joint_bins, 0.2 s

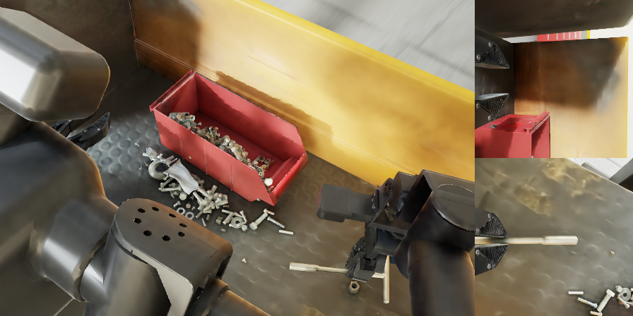R joints -61 -82 76 -109 -1 -5 75, 340 -345 74, -11 17 -98, 87 49 -2, 9. L joints 56 17 -5 -128 6 -19 17, 300 236 101, 99 3 -14, 3 -100 0, 34. Camera -128 -453 1012, 46 36 -81, 62 -79 0

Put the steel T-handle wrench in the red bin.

116 149 121 113 134 186 141 0 128 128 128 128 128 128 128 83
